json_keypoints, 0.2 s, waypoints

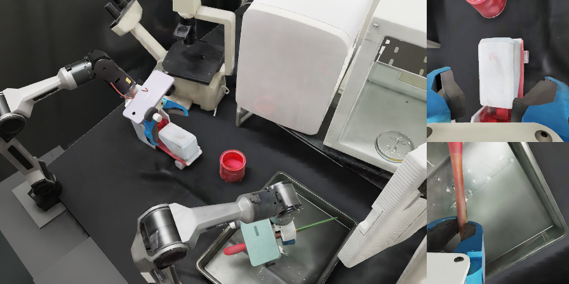R 314 -396 88, 24 6 -97, 55 81 19, 12. L 353 58 131, 30 -42 -86, -95 -3 -31, 110. Camera -164 -541 1124, 46 38 -80, 64 -77 0
{"right": {"points": [285.5, -403.9, 204.1, 305.3, -409.2, 84.8, 322.8, -383.3, 90.8]}, "left": {"points": [316.9, 108.6, 234.2, 290.7, 56.4, 110.8, 414.3, 60.1, 151.7]}}

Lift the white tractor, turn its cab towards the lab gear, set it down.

{"right": {"points": [286.1, -404.5, 204.2, 309.0, -404.7, 86.0, 320.0, -388.4, 89.8]}, "left": {"points": [332.0, 95.7, 201.9, 300.9, 63.5, 72.9, 426.5, 65.5, 108.0]}}
